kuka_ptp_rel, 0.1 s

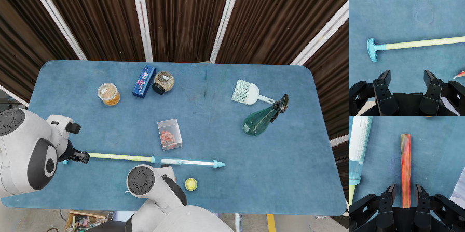R joints 44 12 5 -153 -4 164 77, 270 65 27, 0 0 -100, -94 -34 0, 36. L joints 22 -21 -8 -162 -3 137 -24, 327 337 153, -7 0 -100, -7 -100 1, 60. Camera 250 -14 865, 36 2 -93, 10 -100 1

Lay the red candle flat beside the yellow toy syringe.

R: PTP_REL {A1 -0.27, A2 -2.60, A3 0.45, A4 -0.20, A5 0.86, A6 -2.34, A7 -0.63}
R: GRIP(36.1)
L: GRIP(59.9)
